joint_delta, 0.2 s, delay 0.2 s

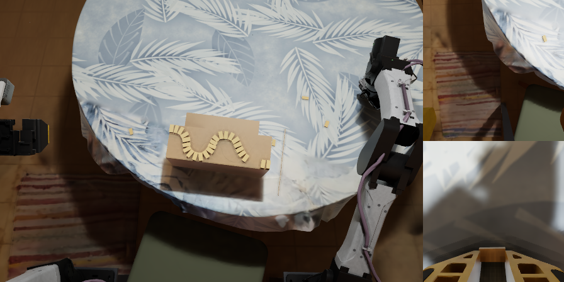R joints -15 150 129 -52 23 46, 534 -512 13, 18 -43 -88, -90 -43 3, 17. L joints 13 78 97 -84 5 12, 276 358 308, 45 1 -90, 0 -100 -2, 94. Camera 30 -31 910, 37 1 -93, 2 -100 0

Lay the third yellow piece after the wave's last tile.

R524259204663447327498
